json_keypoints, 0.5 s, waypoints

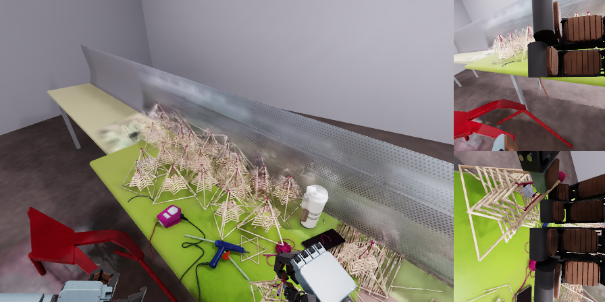R 336 -153 200, 12 34 -93, -98 -9 -16, 0, tips -71 -85 95, -68 -96 102, -40 -88 81, -14 -81 62, 5 -92 53. L 362 359 75, 82 32 -47, 32 -94 -7, 147, tips -81 47 121, -118 210 87, -92 222 82, -12 82 61, 8 92 53. Base. Camera 53 -2 788, 83 0 -55, 1 -100 1
{"right": {"points": [322.0, -194.1, 312.1, 345.7, -151.9, 201.8, 326.1, -153.8, 198.7], "thumb": [-71.2, -85.0, 95.0], "index": [-68.0, -96.5, 101.8], "middle": [-39.8, -87.9, 81.4], "ring": [-14.0, -81.3, 61.5], "little": [5.4, -91.8, 52.5]}, "left": {"points": [263.6, 321.0, 131.3, 389.2, 280.6, 68.5, 335.5, 437.8, 81.0], "thumb": [-80.9, 47.1, 120.7], "index": [-118.0, 210.4, 86.7], "middle": [-92.3, 222.3, 82.2], "ring": [-12.1, 82.3, 60.8], "little": [8.3, 91.7, 52.6]}, "base": [0.0, 0.0, 0.000]}

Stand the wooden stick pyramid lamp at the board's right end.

{"right": {"points": [271.5, -245.1, 340.7, 304.2, -209.0, 230.6, 284.6, -207.1, 227.2], "thumb": [-70.5, -84.8, 94.9], "index": [-67.9, -96.3, 101.7], "middle": [-39.7, -87.5, 80.9], "ring": [-14.0, -81.4, 61.7], "little": [5.4, -91.8, 52.7]}, "left": {"points": [263.6, 321.2, 131.3, 389.1, 280.5, 68.5, 335.6, 437.9, 80.8], "thumb": [-80.8, 47.0, 120.7], "middle": [-92.4, 222.4, 82.1], "ring": [-12.1, 82.4, 61.0], "little": [8.3, 91.7, 52.7]}, "base": [0.3, 0.0, 0.006]}
